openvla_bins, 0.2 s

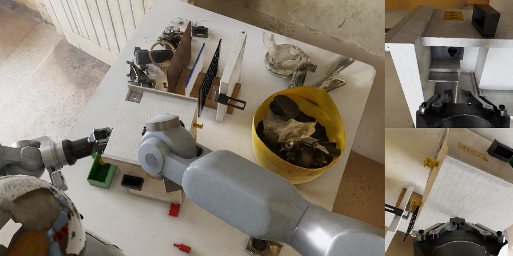R -73 -5 994, -12 -15 98, -98 17 -9, 0. L -142 9 1083, 94 -29 16, -1 46 89, 20. Camera 1156, 0 -46 -89

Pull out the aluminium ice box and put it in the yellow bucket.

128 128 128 128 128 128 0 135 126 129 128 130 128 0
